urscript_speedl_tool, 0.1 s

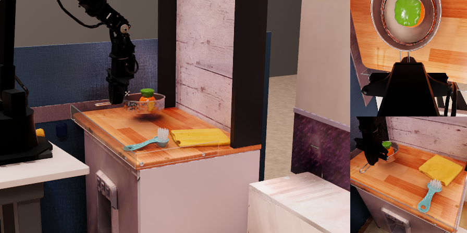R -131 303 1258, -9 98 15, 50 18 -85, 3. Camera 362, 0 26 96, 100 -1 0

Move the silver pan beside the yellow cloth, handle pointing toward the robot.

speedl(in_tool([0.023, 0.124, -0.014, 0.00, -0.05, -0.12]), a=5)
rq_move(255)
